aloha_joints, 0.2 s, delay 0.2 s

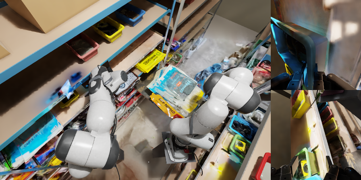R joints -30 14 -17 -130 -30 97 -139, 129 -655 193, -81 8 -59, 58 31 -76, 60. L joints 30 -32 -51 -152 36 129 -3, 430 318 314, 29 72 -63, -49 -45 -75, 19. Camera -118 21 1198, 46 -2 -89, -6 -100 -1
[0.531, -0.559, -0.892, -2.651, 0.623, 2.258, -0.049, 0.21, -0.524, 0.238, -0.299, -2.261, -0.526, 1.698, -2.418, 0.68]

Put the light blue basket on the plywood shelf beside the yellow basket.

[0.610, -0.508, -0.952, -2.642, 0.684, 2.237, -0.119, 0.00, -0.583, 0.227, -0.353, -2.400, -0.747, 1.939, -2.496, 0.68]
